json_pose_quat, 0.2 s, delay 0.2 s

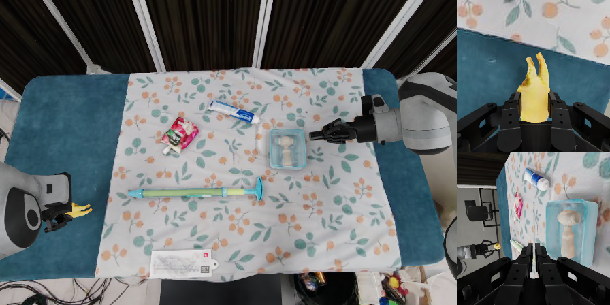R 587 -272 135, 3 89 -45, -2 -45 -89, 4. L 354 430 97, -1 0 -100, -97 -26 1, 30. Camera 232 -9 867, 37 -1 -93, 2 -100 2
{"right": {"position": [0.587, -0.272, 0.135], "rotation": [0.522, -0.853, 0.014, -0.006], "gripper": 0.004}, "left": {"position": [0.354, 0.430, 0.097], "rotation": [0.001, 0.793, -0.609, -0.004], "gripper": 0.030}}

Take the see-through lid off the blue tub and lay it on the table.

{"right": {"position": [0.543, -0.305, 0.135], "rotation": [0.522, -0.853, 0.014, -0.007], "gripper": 0.000}, "left": {"position": [0.345, 0.375, 0.097], "rotation": [-0.001, 0.787, -0.617, -0.002], "gripper": 0.000}}
